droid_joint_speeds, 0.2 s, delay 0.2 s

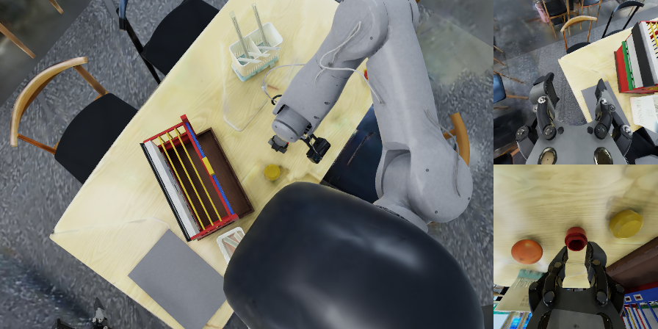R joints 30 -55 -79 -117 -119 -26 -1, 267 -275 51, 3 1 -100, -2 100 1, 33. L joints 74 28 -38 -128 1 0 22, 378 355 300, 80 -34 -50, -40 -92 0, 72. Camera 196 -3 1179, 10 -13 -99, -80 -60 0

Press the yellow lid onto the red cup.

[-0.29, -0.15, 0.33, -0.04, 0.31, -0.24, 0.27, 0.54, 0.00, 0.00, 0.00, 0.00, 0.00, 0.00, 0.00, 0.40]
